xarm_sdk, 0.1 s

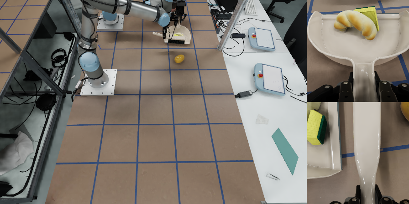R 511 1 129, 0 -1 -100, -12 -99 1, 22. L 652 243 71, -7 -64 -77, -99 10 1, 30. Camera 420 -1092 1007, 0 48 -88, 100 0 -1
right.set_servo_cartesian([510.6, 1.3, 128.7, 179.6, 0.1, -7.0])
right.set_gripper_position(215)
left.set_servo_cartesian([651.9, 243.3, 70.8, 179.4, -40.0, -95.4])
left.set_gripper_position(287)

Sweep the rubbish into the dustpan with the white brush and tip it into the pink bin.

right.set_servo_cartesian([514.1, -23.5, 130.5, 179.7, -0.3, -5.7])
right.set_gripper_position(2)
left.set_servo_cartesian([649.7, 227.4, 73.8, 179.5, -40.1, -94.0])
left.set_gripper_position(0)
